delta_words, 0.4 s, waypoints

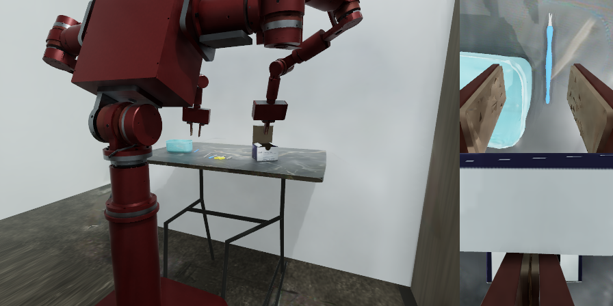R 165 101 1098, -6 91 42, 99 0 15, 0. L -188 134 1304, -11 98 16, 99 12 -11, 36. Camera 232, 0 18 98, 100 0 0

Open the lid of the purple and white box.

R left 9 up 9 away 58 tipaway 0 L right 10 down 48 tipnear 3 ccw 2 tipleft 5 close 22
